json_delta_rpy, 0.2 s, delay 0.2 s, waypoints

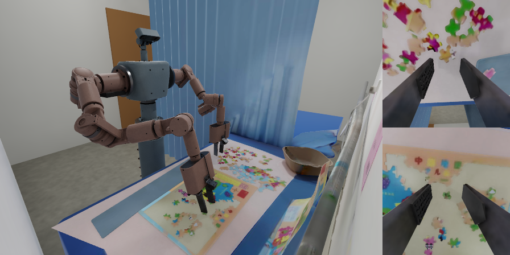R 625 -326 50, 30 0 -95, -1 -100 0, 50. L 455 117 26, 0 0 -100, -24 -97 0, 43. Camera 882 -820 557, -52 78 -34, 83 56 0

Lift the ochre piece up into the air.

{"right": {"position": {"x": -0.2, "y": -0.4, "z": -0.4}, "rotation": {"roll": 0.0, "pitch": 0.2, "yaw": -0.1}}, "left": {"position": {"x": 1.0, "y": -0.9, "z": -3.1}, "rotation": {"roll": -0.1, "pitch": -0.1, "yaw": 0.6}, "grip": 0.50}}
